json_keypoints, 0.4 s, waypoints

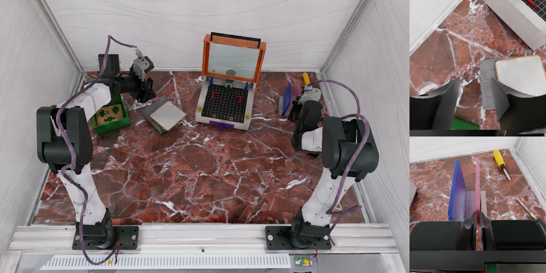R 486 -374 74, 95 -18 -25, -19 -98 0, 5. L 518 204 132, 58 -63 -52, -77 -64 -8, 51. Camera -120 2 857, 51 -1 -86, 0 -100 1
{"right": {"points": [371.6, -352.5, 103.9, 488.2, -362.0, 74.2, 483.5, -386.5, 74.2]}, "left": {"points": [448.6, 279.9, 194.2, 490.2, 181.2, 129.3, 545.0, 226.5, 134.8]}}

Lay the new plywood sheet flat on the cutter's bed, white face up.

{"right": {"points": [370.4, -352.6, 102.4, 488.7, -350.7, 71.2, 479.8, -397.8, 71.3]}, "left": {"points": [448.4, 280.2, 191.3, 489.7, 181.7, 126.0, 544.6, 227.1, 131.3]}}
